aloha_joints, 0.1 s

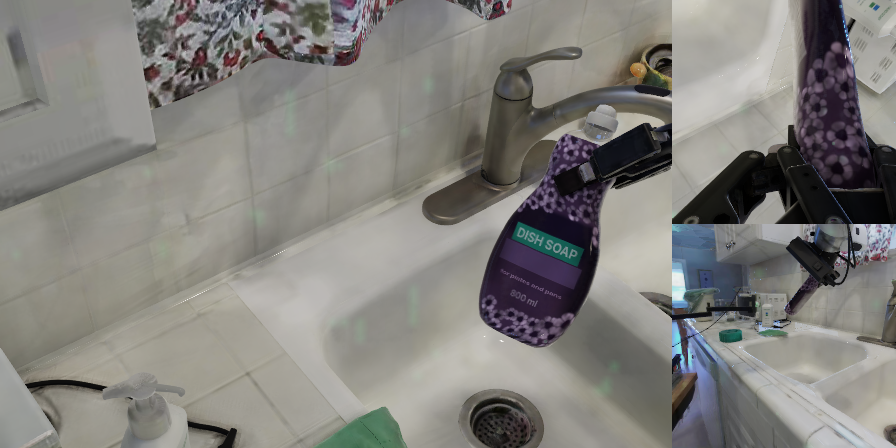R joints 4 7 -6 -116 67 111 -64, 597 185 250, 13 84 -53, -54 50 68, 42. Camera -41 519 820, 73 -11 -67, -15 -99 0
[0.074, 0.114, -0.102, -2.027, 1.162, 1.945, -1.124, 0.48]

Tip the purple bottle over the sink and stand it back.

[0.139, 0.008, -0.055, -2.118, 1.075, 2.190, -1.213, 0.04]
